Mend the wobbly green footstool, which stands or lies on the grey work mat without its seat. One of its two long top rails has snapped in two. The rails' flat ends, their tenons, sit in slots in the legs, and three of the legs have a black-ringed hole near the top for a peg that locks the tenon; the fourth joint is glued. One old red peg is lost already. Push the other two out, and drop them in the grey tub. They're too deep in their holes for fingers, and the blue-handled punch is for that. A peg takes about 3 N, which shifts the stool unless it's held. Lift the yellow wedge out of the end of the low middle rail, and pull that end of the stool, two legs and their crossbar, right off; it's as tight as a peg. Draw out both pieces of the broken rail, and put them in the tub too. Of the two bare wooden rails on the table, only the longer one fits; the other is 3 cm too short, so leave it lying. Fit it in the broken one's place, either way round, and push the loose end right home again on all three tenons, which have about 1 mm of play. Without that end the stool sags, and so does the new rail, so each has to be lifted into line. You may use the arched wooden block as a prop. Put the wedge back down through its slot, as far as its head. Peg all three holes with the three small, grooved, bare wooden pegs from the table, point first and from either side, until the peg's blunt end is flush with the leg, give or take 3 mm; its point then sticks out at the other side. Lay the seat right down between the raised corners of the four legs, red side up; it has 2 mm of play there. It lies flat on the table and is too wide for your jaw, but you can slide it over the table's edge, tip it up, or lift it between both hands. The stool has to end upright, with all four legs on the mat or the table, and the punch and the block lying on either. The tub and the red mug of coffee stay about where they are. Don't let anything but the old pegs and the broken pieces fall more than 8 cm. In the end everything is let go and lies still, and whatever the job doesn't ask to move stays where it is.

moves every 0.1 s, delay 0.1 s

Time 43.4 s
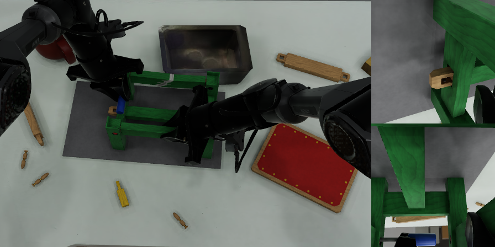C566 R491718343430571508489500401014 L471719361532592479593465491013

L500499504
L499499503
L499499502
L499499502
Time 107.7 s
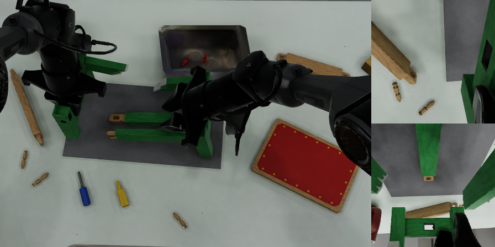C566 R490708349434575508487500401032 L447717353498598482598499483014

R477483537503504516500
R483490528502503512500
R486492524501503510500
R488493521501502508500
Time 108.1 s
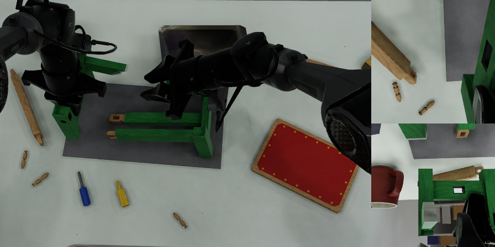C566 R482703360423563513484500401029 L447717353498598482598499483014

R490494519501502507500
R492495517501502506500
R494495515501503506500
R495495513501503505500
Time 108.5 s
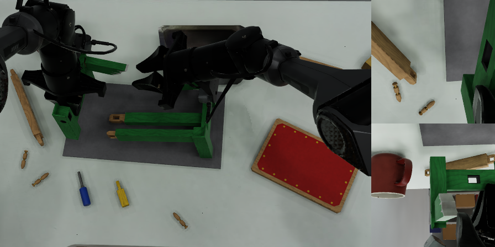C566 R478703365420558514483500401029 L447717353498598482598499483014

R496495512501502505500
R496495512501502504500
R496495512501502504500
R497495510501502503500
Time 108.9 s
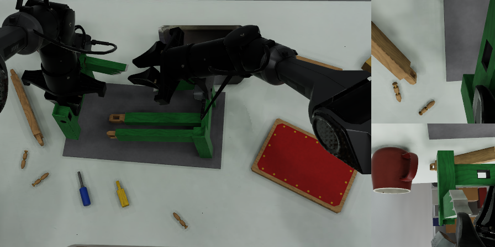C566 R476703367418555515482500402029 L447717353498598482598499483014

R499495508501501503500
R500495506
R501495505
R501496505
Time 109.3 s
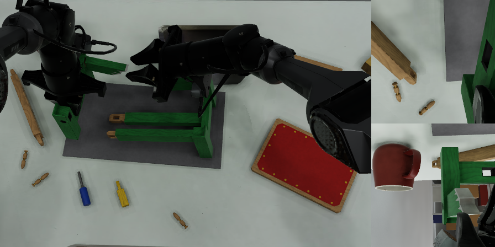C566 R476703368417553516482500402029 L447717353498598482598499483014

R501496505
R501496504
R501497502
hold
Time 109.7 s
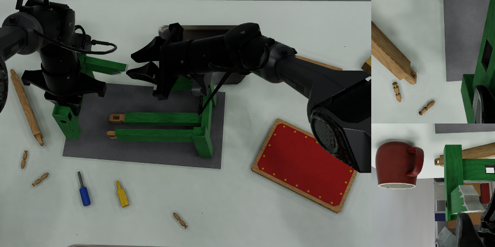C566 R476702369416552517481500402029 L447717353498598482598499483014

hold
hold
R493500499
R487501499
R482503500500501499500
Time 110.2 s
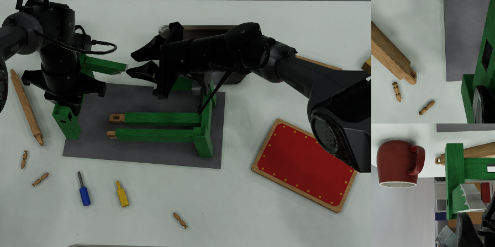C566 R476701370416552517480501402029 L447717353498598482598499483014

R479507500
R479511500
R482513500
R486512501
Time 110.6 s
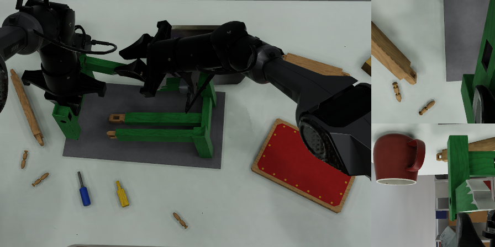C566 R470702371416551517480500402029 L447717353498598482598499483014

R489511501
R490509502
R492508501
R492507501
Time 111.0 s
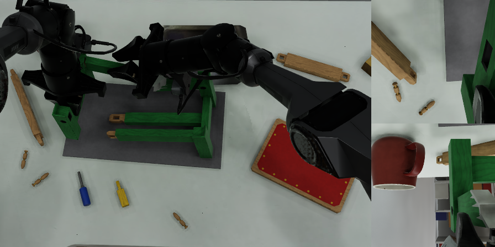C566 R467704371416551517480500402029 L447717353498598482598499483014

R492507501
R492506501
R494506500
R496505499
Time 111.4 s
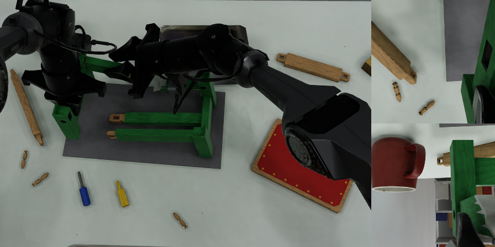C566 R465706372416552517480500402029 L447717353498598482598499483014

R497504499
R497503500501501498481
R497503500501501498481
R497503500501501499490
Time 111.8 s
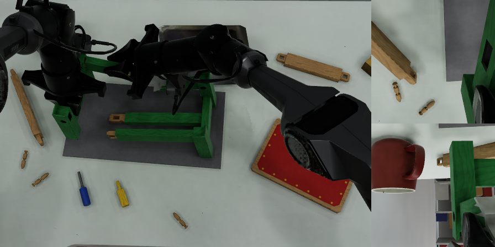C566 R465706372416552517480500402017 L447717353498598482598499483014

R498503499
R499503499
R500503499
R500503499500500500505
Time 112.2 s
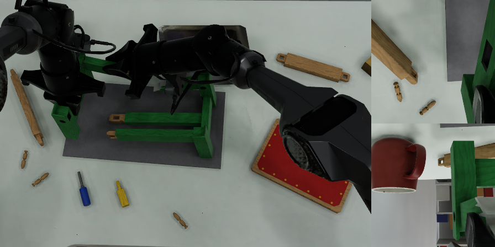C566 R464706372417552518480501402014 L447717353498598482599499483014

R500503499
R500503499
R500502499
R500502499
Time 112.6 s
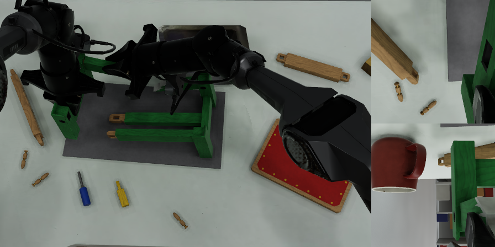C566 R464706372416552518480501402014 L447717353498598482598499483014

R500502499
R500502499
R500502499
hold
R500502499
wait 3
R501499499499498496500
R502497500498497494500
R507497501498498494500
R512497501499499495500
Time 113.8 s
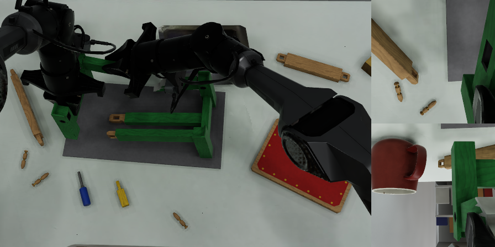C566 R464706372418555517480501402014 L447717353498598482598499483014

R511498501499499497500
R513499501
R513499500 L498501501
R514499499 L498501501
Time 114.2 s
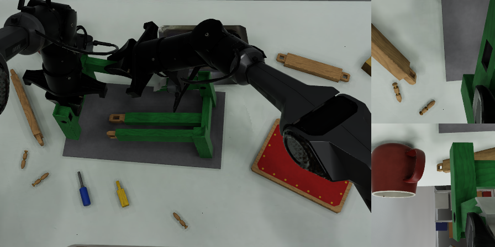C566 R465705372419557516480500402014 L448717353498598482598499480014

R514499499 L497501501
R514499500 L496500502
R515499500 L497500502
R512499500 L497500501
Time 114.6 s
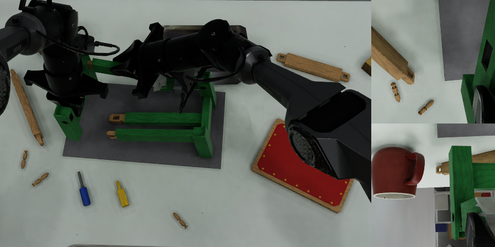C566 R468705371420557516481500402014 L448717353498598482598498480014

R509499501 L498500501
R507498502
R505495503
R505491505 L502500499
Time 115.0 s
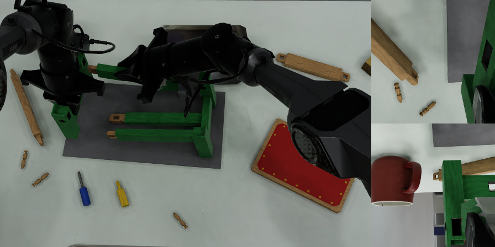C566 R470708370421559515481499402014 L446717354498598483599499484014

R504490506 L502500498
R503490505 L503500498
R502491504 L502500498
R500491503 L502500498
